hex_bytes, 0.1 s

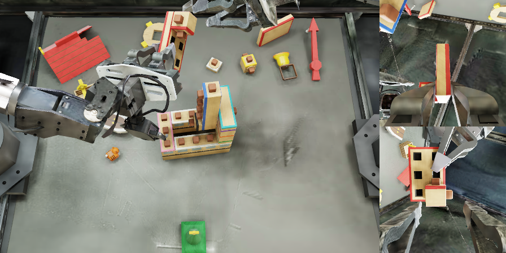R 27 506 416, -90 42 7, -43 -88 -22, 54. L -41 559 384, 45 38 81, -88 36 32, 15. Camera 839, 0 92 38, 100 0 0

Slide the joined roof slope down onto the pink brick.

8067F97B480080080009B800800800800800800FFF
